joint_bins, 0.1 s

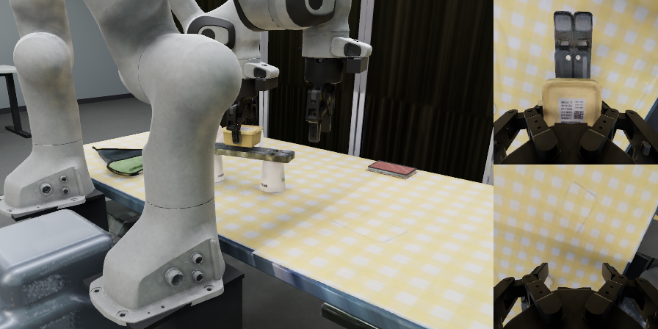R joints -9 -29 5 -163 4 134 16, 340 -275 189, 0 0 -100, -93 -37 0, 85. L joints -27 -1 -8 -146 0 145 -12, 371 -13 128, 0 0 -100, -93 -37 0, 65. Camera -360 -764 392, 67 68 -31, 71 -70 0

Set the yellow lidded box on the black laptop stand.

128 128 128 128 128 128 128 255 128 129 128 128 128 129 128 76
